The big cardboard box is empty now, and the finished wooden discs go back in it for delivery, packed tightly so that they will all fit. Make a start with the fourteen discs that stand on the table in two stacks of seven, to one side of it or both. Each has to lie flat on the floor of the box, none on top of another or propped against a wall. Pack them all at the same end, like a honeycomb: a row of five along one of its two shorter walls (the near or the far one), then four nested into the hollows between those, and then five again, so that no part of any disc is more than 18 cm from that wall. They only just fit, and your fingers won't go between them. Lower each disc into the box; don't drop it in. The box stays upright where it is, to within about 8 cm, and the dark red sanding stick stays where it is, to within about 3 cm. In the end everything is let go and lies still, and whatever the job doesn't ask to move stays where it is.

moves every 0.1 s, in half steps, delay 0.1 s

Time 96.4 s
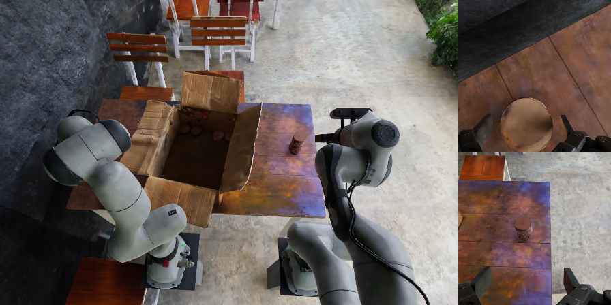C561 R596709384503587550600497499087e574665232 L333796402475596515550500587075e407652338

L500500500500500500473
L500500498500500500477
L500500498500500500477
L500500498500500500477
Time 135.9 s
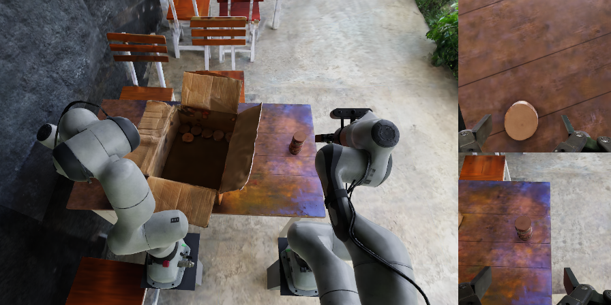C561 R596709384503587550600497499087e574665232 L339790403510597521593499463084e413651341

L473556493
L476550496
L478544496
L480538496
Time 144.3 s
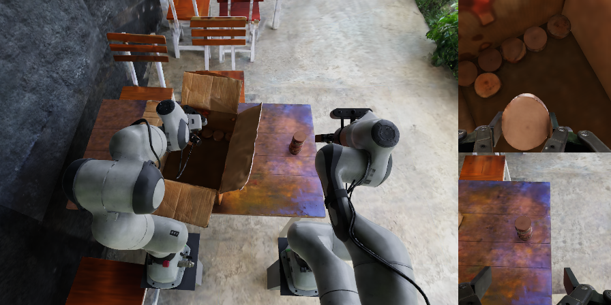C561 R596709384503587550600497499087e574665232 L460770417516597520578500437058e437637309

L565552521498498500490
L565556522
L570562526498498500490
L561550522
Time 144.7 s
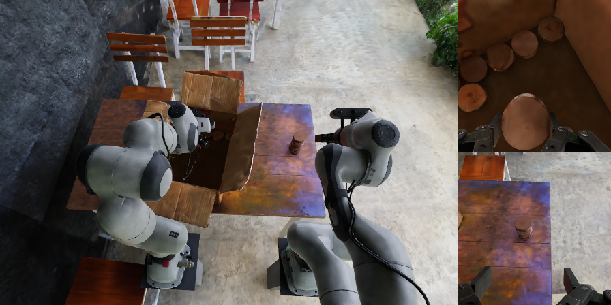C561 R596709384503587550600497499087e574665232 L468778419516597519577500436058e441639319

L561558522
L561562522
L561568522
L554558518500496500490
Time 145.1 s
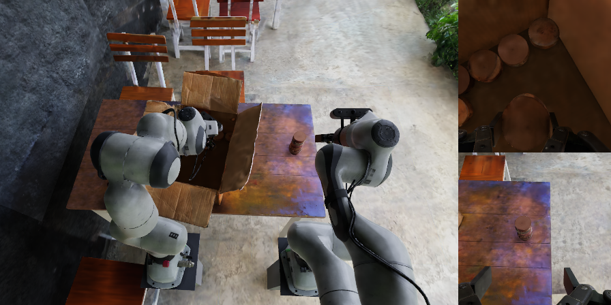C561 R596709384503587550600497499087e574665232 L475787422515597518576500435058e444643329

L546554517
L538548515
L532542512
L528536511
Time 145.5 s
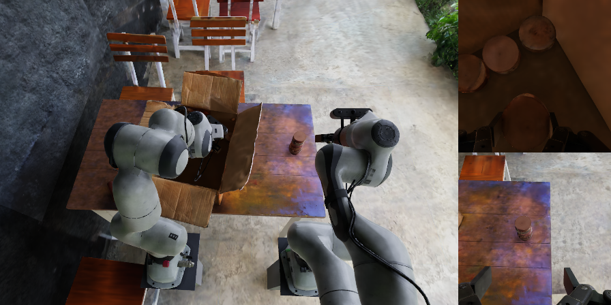C561 R596709384503587550600497499087e574665232 L480795423515597518576500435058e448647337

L527528509
L525522509
L525518507
L526516505
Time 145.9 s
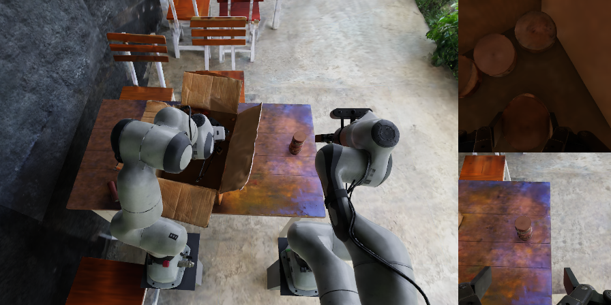C561 R596709384503587550600497499087e574665232 L481800424515597518576500435058e449649341

L526514505
L524516504
L522510504
L520506504
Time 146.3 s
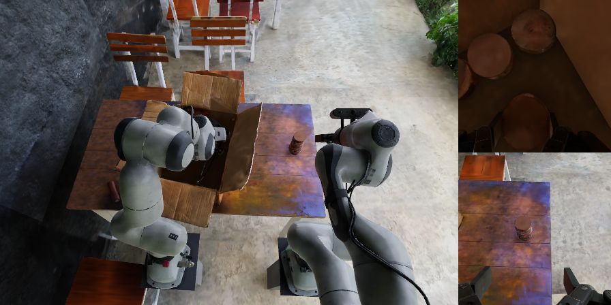C561 R596709384503587550600497499087e574665232 L482802424515597518576501435058e450651343

L518500503
L518498503
L518496501
L518496501
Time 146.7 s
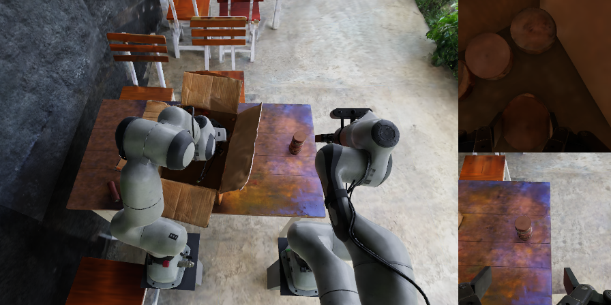C561 R596709384503587550600497499087e574665232 L482803424515597518576500435058e450652344

L516496501
L510498500
hold
hold
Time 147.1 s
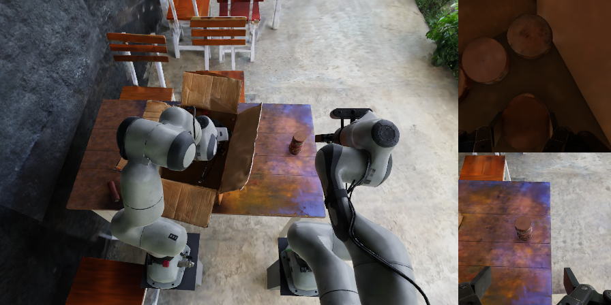C561 R596709384503587550600497499087e574665232 L485802424515597519577500437058e451652344

hold
hold
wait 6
L498500502500502500516
L498500502500502500516
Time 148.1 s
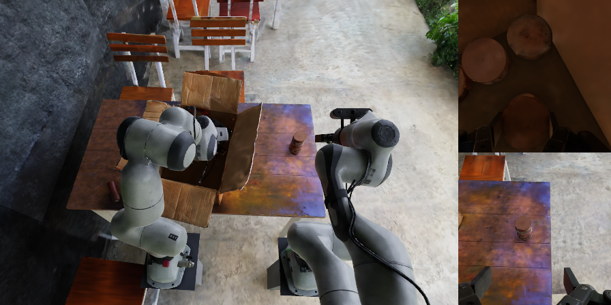C561 R596709384503587550600497499087e574665232 L485803424515597519578500437058e451652344

L498500502500502500516
L498500502500502500510
hold
hold
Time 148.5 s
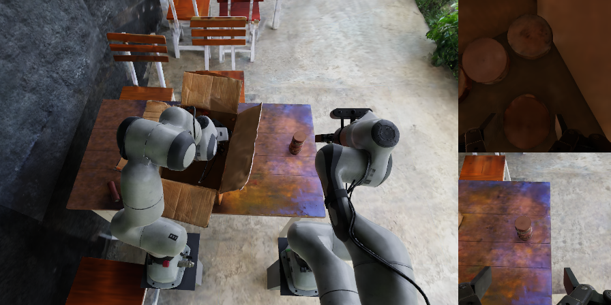C561 R596709384503587550600497499087e574665232 L484803425515597519577500437074e451652344

hold
hold
hold
hold
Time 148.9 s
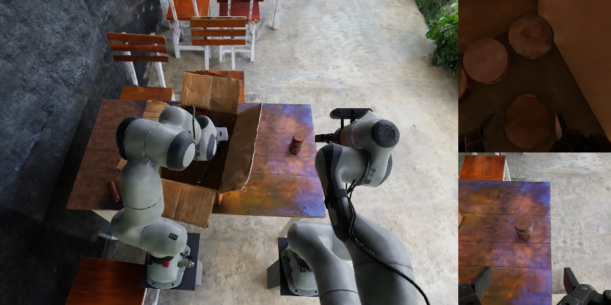C561 R596709384503587550600497499087e574665232 L484803425515597519577500437074e451652344

hold
L480492478
L460484456498500502500
L451478446
L438466427
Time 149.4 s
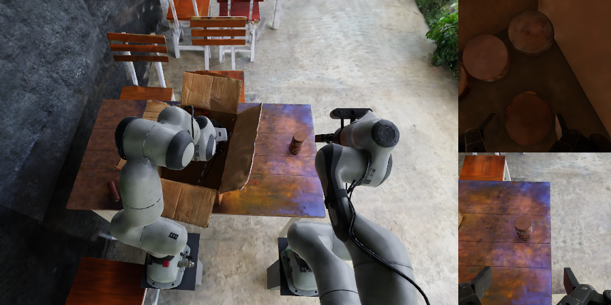C561 R596709384503587550600497499087e574665232 L482803423515597518577500436074e449651344

L434454416
L438450417500498502500
L471476450
L505502485502498500500
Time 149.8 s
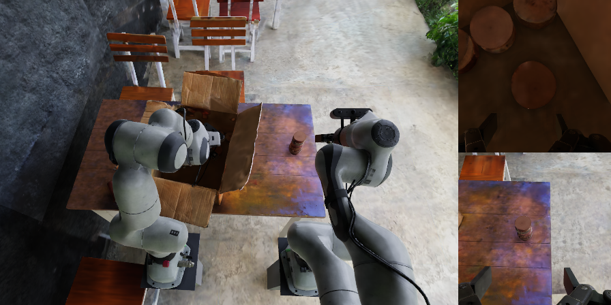C561 R596709384503587550600497499087e574665232 L475801416515598517577500436074e446648340

L524516503
L524518504502498498460
L518516503500498498460
L512510500500496498460
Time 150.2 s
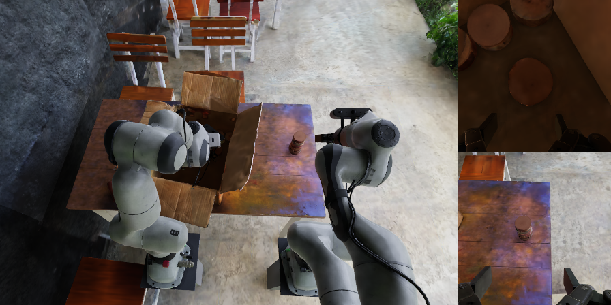C561 R596709384503587550600497499087e574665232 L476802416515597517576500435066e446648339

L506504499500496498474
L502500500500496498489
hold
hold
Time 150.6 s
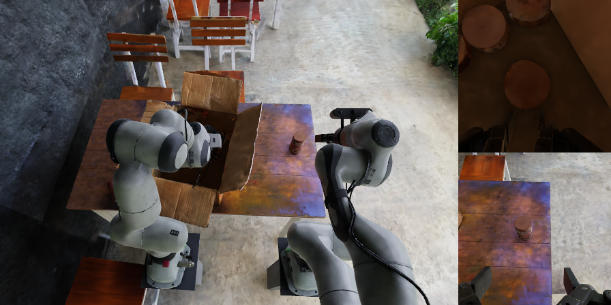C561 R596709384503587550600497499087e574665232 L477803416515597518576500435032e446649341

hold
hold
hold
hold
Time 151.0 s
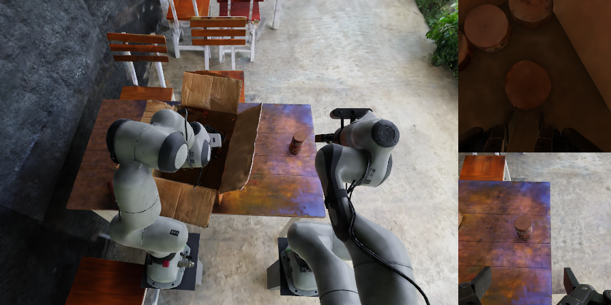C561 R596709384503587550600497499087e574665232 L477803416515597518577499437032e446649341

hold
hold
L515502517502500500500
L530504534504500499500
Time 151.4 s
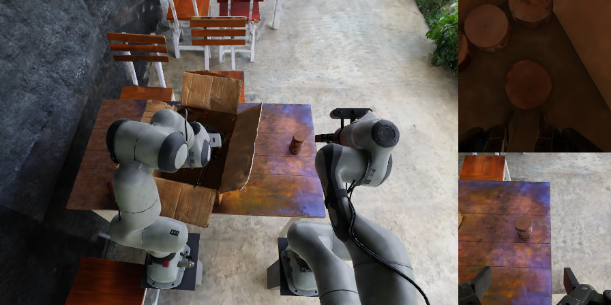C561 R596709384503587550600497499087e574665232 L477803416515597518577499436032e446649341

L546506549505500497500
L554510559507500495500
L549512554505498495500
L542512545
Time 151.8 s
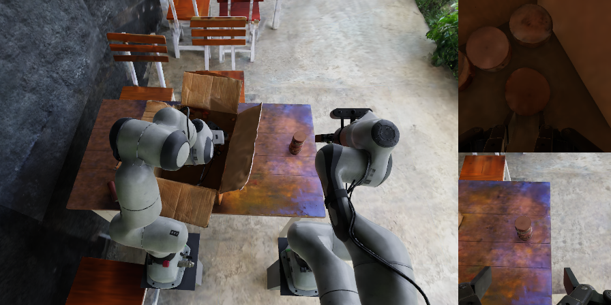C561 R596709384503587550600497499087e574665232 L482802422517596521576500436032e447650343

L533510531
L526506523
L518504514
L511502506
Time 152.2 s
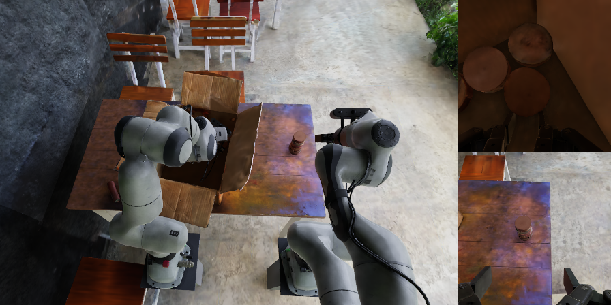C561 R596709384503587550600497499087e574665232 L486803427519596522576500435032e448653347

L494492487500496502536
L483480472497496504536
L471452470497496504535
L461424468497496504522
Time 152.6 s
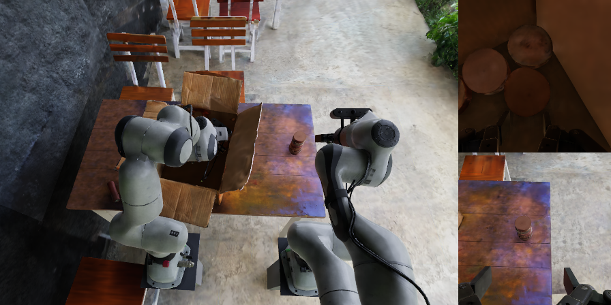C561 R596709384503587550600497499087e574665232 L486803427519596522576500435051e448653346

L455398467498496502510
L460408466
L451410460498494502500
L443416455498492502500
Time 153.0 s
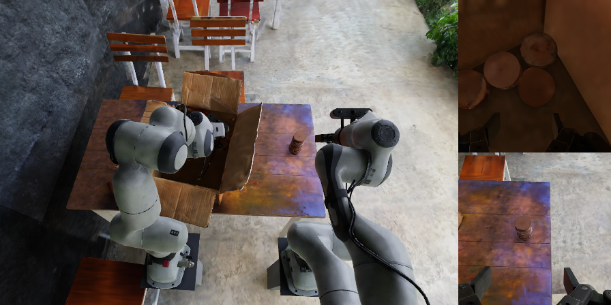C561 R596709384503587550600497499087e574665232 L481791427519595523577500436067e445647337

L436414453498490500500
L445430457498492500500
L441428456500492500500
L438426454500490500500
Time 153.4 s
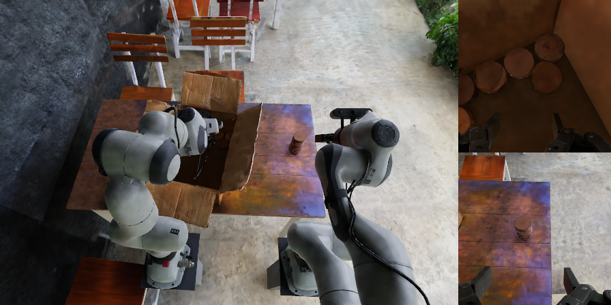C561 R596709384503587550600497499087e574665232 L475783426519595524580500440067e443642328

L432422452500488500500
L441434456498490500500
L439432456500490500500
L437430456500488498500
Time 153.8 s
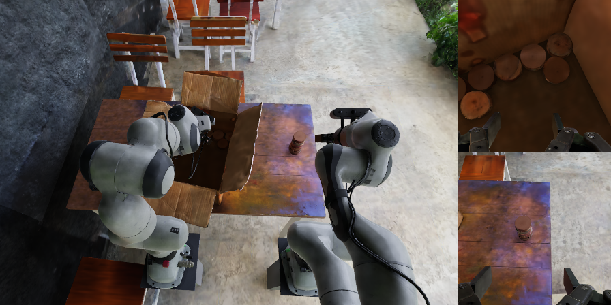C561 R596709384503587550600497499087e574665232 L466773423518595527583500444067e440639316

L429426454500486498500
L441438456500488498500
L440436454500488498500
L438436454500488498500
